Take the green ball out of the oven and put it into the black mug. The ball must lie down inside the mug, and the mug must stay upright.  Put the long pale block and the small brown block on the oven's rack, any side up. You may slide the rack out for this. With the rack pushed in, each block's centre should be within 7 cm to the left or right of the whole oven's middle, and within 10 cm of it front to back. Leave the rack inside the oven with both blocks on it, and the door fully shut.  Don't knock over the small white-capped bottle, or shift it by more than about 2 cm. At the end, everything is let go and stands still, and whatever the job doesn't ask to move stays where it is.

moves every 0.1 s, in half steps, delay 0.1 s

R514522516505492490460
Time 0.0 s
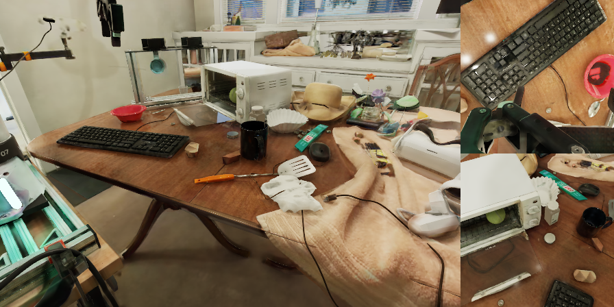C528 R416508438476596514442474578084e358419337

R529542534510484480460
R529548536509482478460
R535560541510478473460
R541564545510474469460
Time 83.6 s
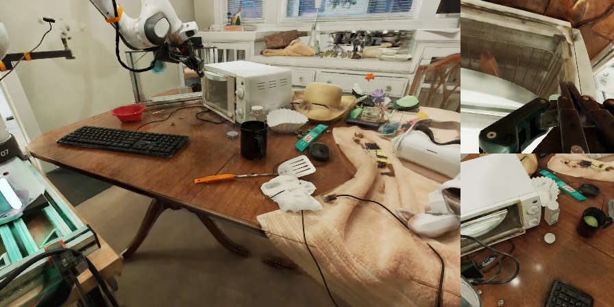C528 R468546527539583539429500570000e383442419

R424500475499498503540
R412496467496498506540
R410490461494498508540
R424490465494498508540
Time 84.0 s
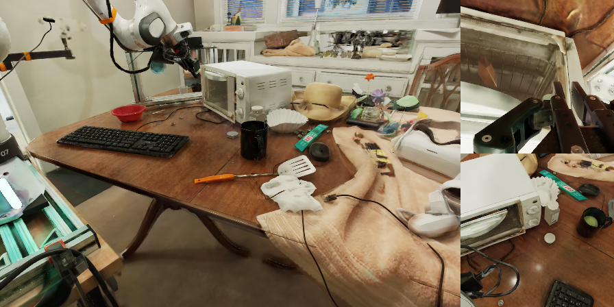C528 R462546525539583539429501570016e380441418

R433492464493498511540
R439494464491498511540
R442494467491498511540
R443494471493498511538
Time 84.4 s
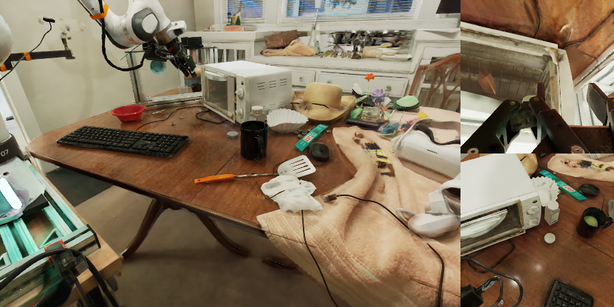C528 R457545522537585536429501570050e378437415

R443496475493498509530
R445496477494498508521
R446498478494498508512
R449498480494498508500
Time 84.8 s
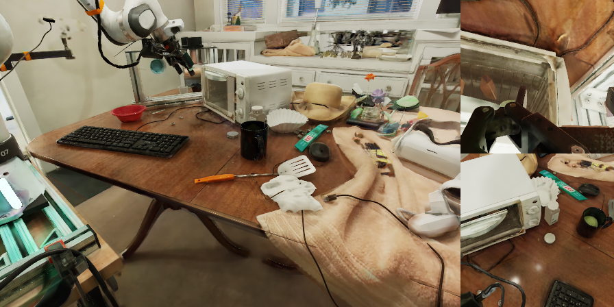C528 R453544519535587534429501570084e376435412

R451498481494498508500
R457498485496498508500
R462498488498496505500
R464500489498496505500
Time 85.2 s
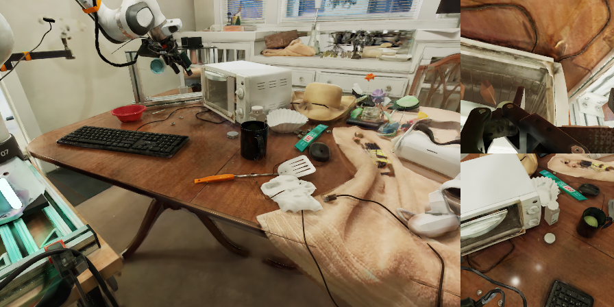C528 R451544518534588533429501570084e376434411

R467500490498496505500
R468500492
R468500492
R470498493
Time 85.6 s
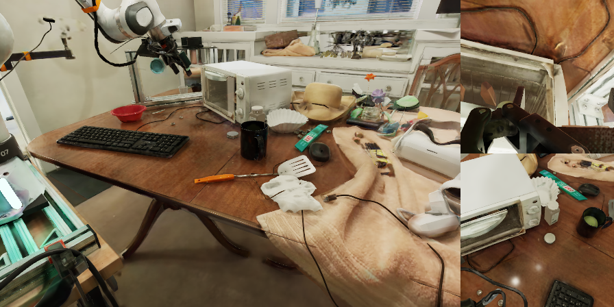C528 R450544517533589532429501570084e376433410

R477498495
R488498496
hold
R506500498
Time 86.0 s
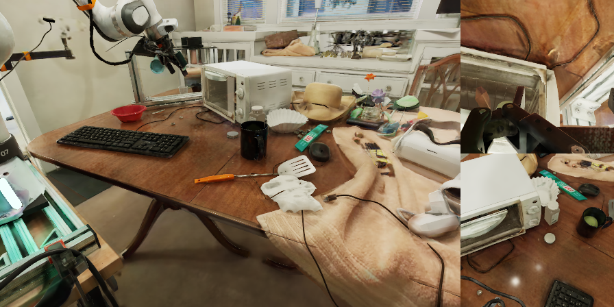C528 R446544517531590532428500569084e375432409

R506500500
R505502502
R503502503
R501502504
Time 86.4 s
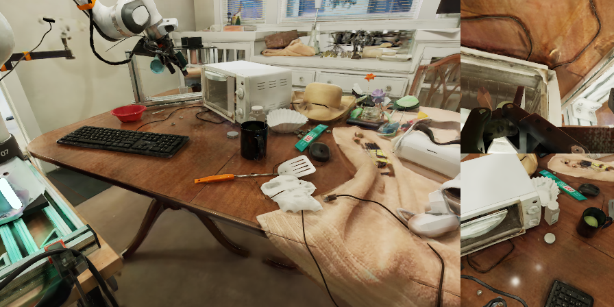C528 R447544516531590532428500569084e375432409

R501502504
R501502504
R501502504
R501502504
R501502504
R501502504
R501502504
R501502504
R501502504
R501502504
R501502504
R501502504
R501500504
R502500506
R501498504
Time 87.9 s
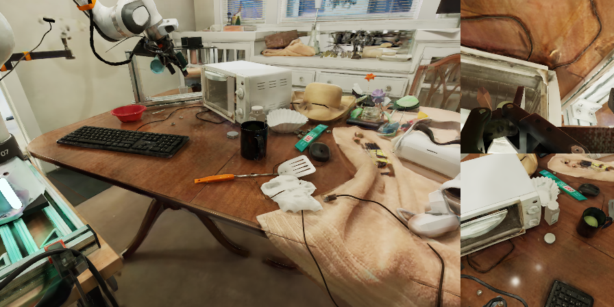C528 R447544516531590532428501569084e375432409

hold
hold
hold
hold
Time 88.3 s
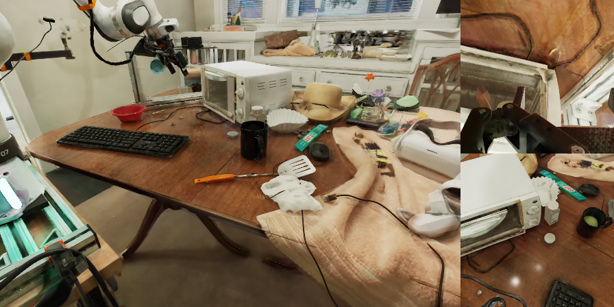C528 R447544517531589532428500569084e375432409

hold
hold
hold
hold
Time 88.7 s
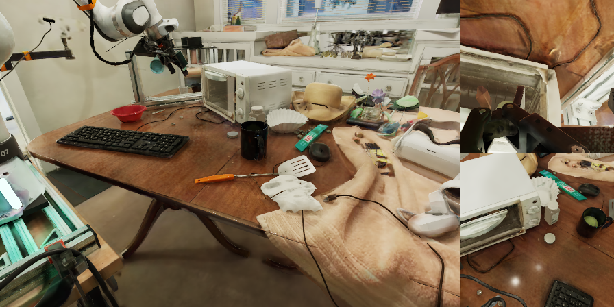C528 R447544517531589532428500569084e375432409

done
